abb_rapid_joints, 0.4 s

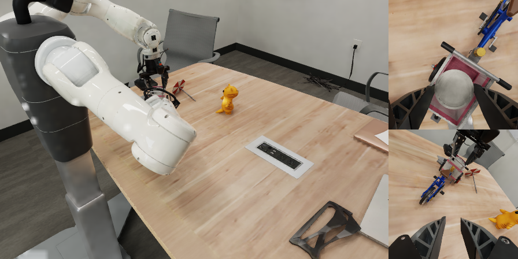R joints -67 -12 26 -133 18 17 -3, 341 -84 129, 57 61 -55, 80 -29 52, 22. L joints -17 -64 51 -76 -49 13 -49, 485 160 98, 0 -14 -99, -98 18 -3, 55. Camera -241 -856 752, 56 59 -58, 72 -69 0
T_ROB_R: MoveAbsJ [-67.4,-12.4,25.9,-133.3,17.7,17.3,-2.6], vmax, fine, tool0;
T_ROB_R: g_MoveTo 21.6;
T_ROB_L: MoveAbsJ [-17.4,-63.6,51.1,-75.8,-49.0,13.2,-49.2], vmax, fine, tool0;
T_ROB_L: g_MoveTo 55.4;

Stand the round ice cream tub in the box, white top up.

T_ROB_R: g_MoveTo 24.0;
T_ROB_L: MoveAbsJ [-17.2,-63.6,51.0,-75.7,-49.0,13.2,-49.1], vmax, fine, tool0;
T_ROB_L: g_MoveTo 70.4;
